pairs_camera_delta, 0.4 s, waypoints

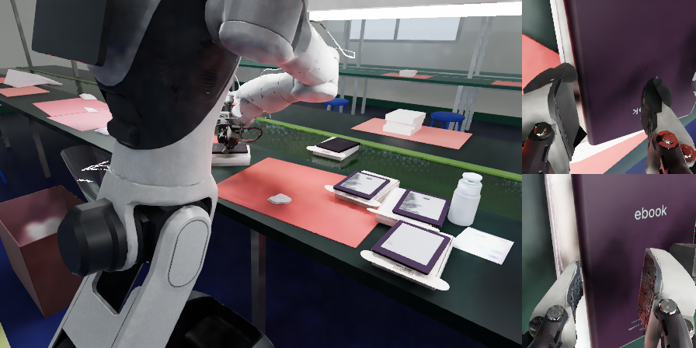R -134 -100 1201, -44 56 70, -4 -80 60, 41. L -143 -130 1279, 3 100 3, 12 3 -99, 41. Camera 460, 0 -92 -40

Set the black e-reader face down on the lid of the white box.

R: position x=+2 y=+3 z=+1 rotation rx=+0.8 ry=+0.4 rz=+0.3 grip=-3 | L: position x=+1 y=+5 z=+1 rotation rx=-0.9 ry=+0.6 rz=+0.0 grip=-3
